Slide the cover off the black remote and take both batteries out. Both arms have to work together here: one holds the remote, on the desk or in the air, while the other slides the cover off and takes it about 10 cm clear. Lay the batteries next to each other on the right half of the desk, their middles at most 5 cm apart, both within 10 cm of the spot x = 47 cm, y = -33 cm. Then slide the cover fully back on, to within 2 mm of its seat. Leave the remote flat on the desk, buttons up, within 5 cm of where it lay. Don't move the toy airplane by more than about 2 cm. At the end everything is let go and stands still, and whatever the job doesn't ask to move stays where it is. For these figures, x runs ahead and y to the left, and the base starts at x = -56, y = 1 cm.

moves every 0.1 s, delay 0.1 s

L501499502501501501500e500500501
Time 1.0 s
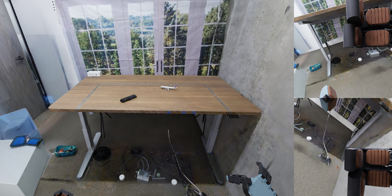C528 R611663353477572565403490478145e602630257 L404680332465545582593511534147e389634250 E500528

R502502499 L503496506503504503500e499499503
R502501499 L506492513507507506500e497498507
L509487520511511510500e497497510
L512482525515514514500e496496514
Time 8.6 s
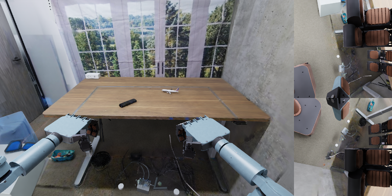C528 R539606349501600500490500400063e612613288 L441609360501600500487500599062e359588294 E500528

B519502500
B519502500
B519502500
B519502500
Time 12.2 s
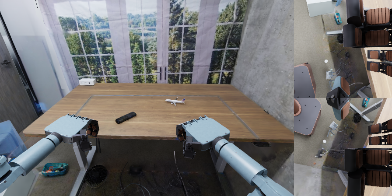C528 R542603346501600500492500400064e616610285 L444606355501600500486500599062e362584288 E500528

B519502500
B519502500
B519502500
B519502500
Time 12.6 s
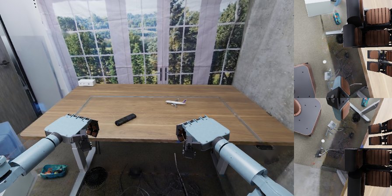C528 R538601346501600500491500400064e612608285 L440604356501600500487500599062e358582290 E500528

B519502500
B519502500
B519502500
B519502500
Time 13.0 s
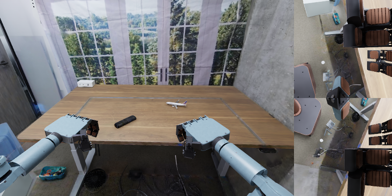C528 R539606348501600500492500400064e614613288 L441609357501600500485500599062e360587289 E500528

B519502500
B519502500
B519502500
B519502500
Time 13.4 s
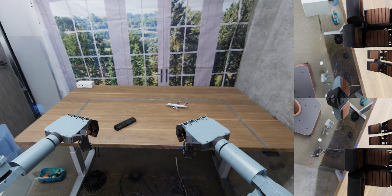C528 R538602345501600500491500400064e612609284 L440605355501600500487500599062e358584289 E500528

B519502500
B519502500
B519502500
B519502500
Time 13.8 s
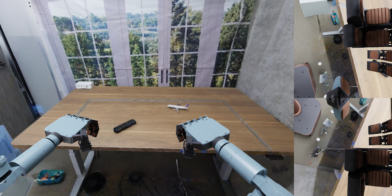C528 R539604346501600500492500400064e614611285 L441607355501600500486500599062e360586287 E500528

B519501500
B519501500
B519502500
B519502500
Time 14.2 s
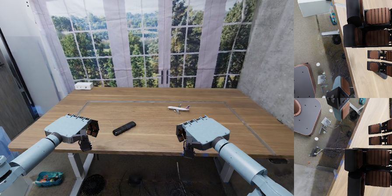C528 R539606342501600500491500400064e613613281 L441609352501600500486500599062e359588285 E500528

B519502500
B519502500
B518502500
B518502500
